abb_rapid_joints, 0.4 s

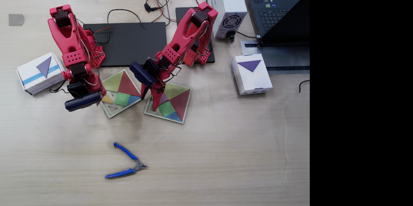R joints -19 -16 32 75 91, 149 -139 56, 0 -1 -100, 29 -96 1, 26. L joints 51 -3 47 11 90, 157 8 22, 37 -43 -83, -79 -61 -3, 53. Camera 388 24 622, -34 2 -94, 4 100 1
T_ROB_R: MoveAbsJ [-18.6,-16.0,31.5,74.8,90.9], vmax, fine, tool0;
T_ROB_R: g_MoveTo 25.7;
T_ROB_L: MoveAbsJ [51.0,-3.0,47.5,10.9,89.7], vmax, fine, tool0;
T_ROB_L: g_MoveTo 52.5;

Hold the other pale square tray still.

T_ROB_R: MoveAbsJ [-28.4,-16.8,38.4,68.1,90.9], vmax, fine, tool0;
T_ROB_R: g_MoveTo 21.4;
T_ROB_L: MoveAbsJ [51.5,-1.4,47.3,12.1,89.8], vmax, fine, tool0;
T_ROB_L: g_MoveTo 53.1;
